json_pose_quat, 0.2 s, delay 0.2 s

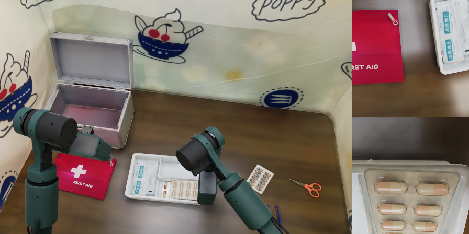R 432 -114 53, 0 0 -100, -100 6 0, 68. L 458 183 189, 28 -19 -94, -23 -97 12, 79. Camera 63 -44 924, 58 2 -82, 4 -100 0
{"right": {"position": [0.432, -0.114, 0.053], "rotation": [0.001, -0.685, 0.729, -0.001], "gripper": 0.068}, "left": {"position": [0.458, 0.183, 0.189], "rotation": [0.078, 0.980, -0.105, 0.153], "gripper": 0.079}}

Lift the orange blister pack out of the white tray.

{"right": {"position": [0.432, -0.114, 0.050], "rotation": [0.000, -0.685, 0.728, -0.001]}, "left": {"rotation": [0.078, 0.979, -0.106, 0.153]}}
